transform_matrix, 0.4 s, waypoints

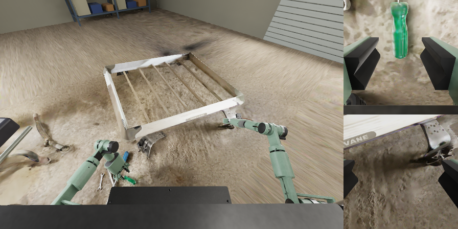R 723 -423 313, 72 2 -69, -2 -100 -5, 75. L 432 296 98, -10 -18 -98, 88 -47 -1, 42. Base. Camera 105 -1 1055, 67 -1 -74, -1 -100 1
right matrix: 0.690 -0.019 0.723 0.723 -0.049 -0.999 0.020 -0.423 0.722 -0.049 -0.690 0.313; gripper: 0.075
left matrix: 0.454 0.885 -0.103 0.432 0.867 -0.466 -0.178 0.296 -0.205 -0.009 -0.979 0.098; gripper: 0.042
base: 0.000 0.000 0.000

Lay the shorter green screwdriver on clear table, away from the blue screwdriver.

right matrix: 0.689 -0.019 0.724 0.723 -0.049 -0.999 0.020 -0.423 0.723 -0.049 -0.689 0.313
left matrix: 0.455 0.885 -0.101 0.431 0.866 -0.466 -0.179 0.296 -0.205 -0.006 -0.979 0.098
base: 0.003 0.002 -0.010
